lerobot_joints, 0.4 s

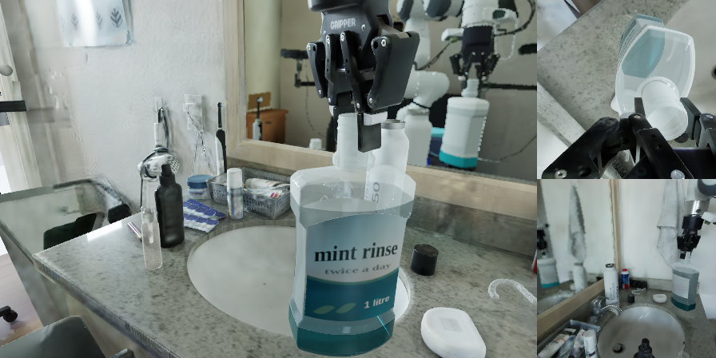R joints -14 -33 -9 -139 -6 115 3, 381 -172 293, 12 -5 -99, 40 92 0, 38. Camera 85 -356 363, 65 68 -33, 72 -69 0
{"j1.pos": -13.5, "j2.pos": -32.6, "j3.pos": -8.9, "j4.pos": -139.1, "j5.pos": -6.1, "j6.pos": 114.9, "j7.pos": 3.0, "grip.pos": 43}

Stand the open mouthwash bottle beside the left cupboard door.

{"j1.pos": -13.4, "j2.pos": -33.8, "j3.pos": -8.6, "j4.pos": -140.0, "j5.pos": -5.9, "j6.pos": 114.8, "j7.pos": 3.1, "grip.pos": 0}
